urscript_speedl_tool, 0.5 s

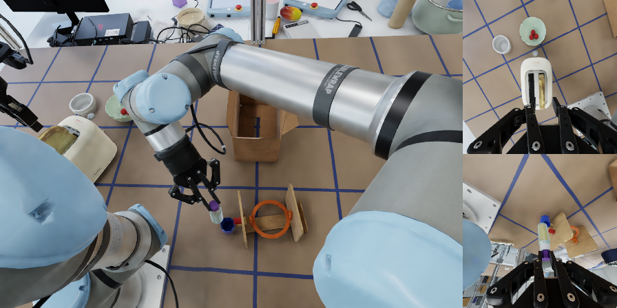R -96 589 204, 40 76 -51, 78 0 62, 21. L -548 489 389, -1 100 0, 89 1 -46, 41. Camera 775, -7 87 49, 100 8 0

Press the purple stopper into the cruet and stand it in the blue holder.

speedl(in_tool([-0.006, 0.003, 0.012, 0.00, 0.00, 0.00]), a=5) # right
rq_move(255) # right
speedl(in_tool([0.000, 0.000, 0.000, 0.00, 0.00, 0.00]), a=5) # left
rq_move(136) # left
